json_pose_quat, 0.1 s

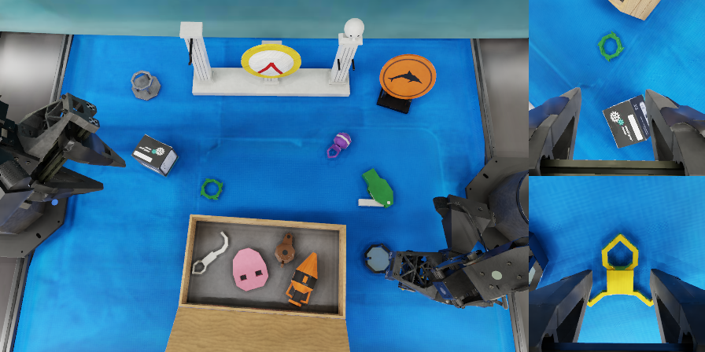R -123 -269 13, 0 -1 -100, -26 -96 1, 39. L 2 219 206, -11 -58 -81, -56 71 -43, 44. Camera -137 -2 687, 28 1 -96, 2 -100 -1
{"right": {"position": [-0.123, -0.269, 0.013], "rotation": [0.003, 0.991, -0.133, 0.002], "gripper": 0.039}, "left": {"position": [0.002, 0.219, 0.206], "rotation": [0.139, 0.267, -0.913, 0.274], "gripper": 0.044}}

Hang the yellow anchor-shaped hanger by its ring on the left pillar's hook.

{"right": {"position": [-0.123, -0.268, 0.013], "gripper": 0.000}, "left": {"position": [0.003, 0.219, 0.206]}}
